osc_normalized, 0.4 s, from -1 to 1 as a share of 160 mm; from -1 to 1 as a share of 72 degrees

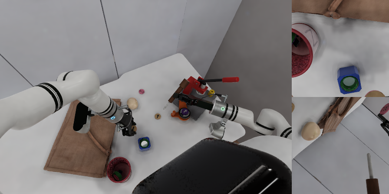R 346 -198 218, 76 65 -2, -44 52 73, 17. L 325 9 158, -15 -31 -94, 91 -41 -1, 31. Camera 103 65 776, 45 -23 -86, -46 -89 0

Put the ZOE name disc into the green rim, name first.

[0.000, 0.000, 0.000, 0.000, 0.000, 0.000, 0.99, -0.244, -0.127, -0.175, 0.105, -0.110, -0.318, 0.17]
